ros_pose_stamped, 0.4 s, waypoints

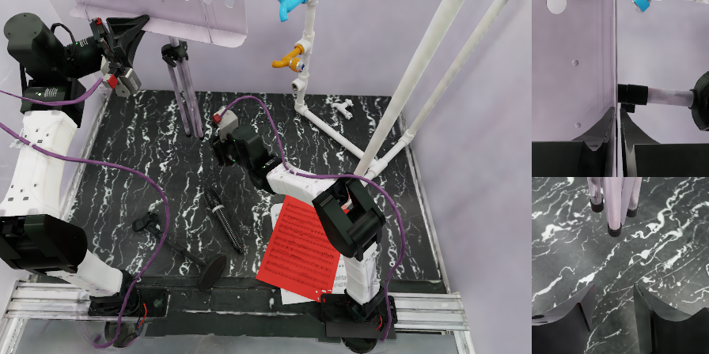R 424 97 135, 65 69 -32, 72 -69 -2, 36. L 460 206 500, 47 -88 9, 0 -11 -99, 3. Camera -89 -39 878, 49 -1 -87, 2 -100 3
right_pose: {position: {x: 0.4240, y: 0.0975, z: 0.1354}, orientation: {x: -0.750, y: -0.315, z: -0.531, w: 0.238}}
right_gripper: {position: 0.0362}
left_pose: {position: {x: 0.4601, y: 0.2058, z: 0.4997}, orientation: {x: -0.182, y: 0.648, z: -0.721, w: 0.163}}
left_gripper: {position: 0.0030}

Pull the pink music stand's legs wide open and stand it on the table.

right_pose: {position: {x: 0.4371, y: 0.1114, z: 0.1589}, orientation: {x: -0.720, y: -0.311, z: -0.568, w: 0.251}}
right_gripper: {position: 0.0359}
left_pose: {position: {x: 0.4655, y: 0.2110, z: 0.5115}, orientation: {x: -0.164, y: 0.640, z: -0.722, w: 0.204}}
left_gripper: {position: 0.0000}
